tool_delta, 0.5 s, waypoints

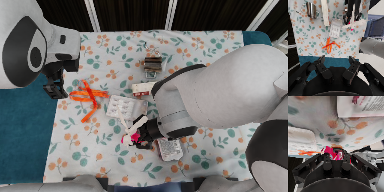R -38 787 138, -77 62 -14, 16 -3 -99, 40. L -219 523 252, 0 100 -2, 4 -2 -100, 85. Camera 827, 1 93 37, 100 -2 0

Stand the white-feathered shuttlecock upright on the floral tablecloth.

R518503514501503500460
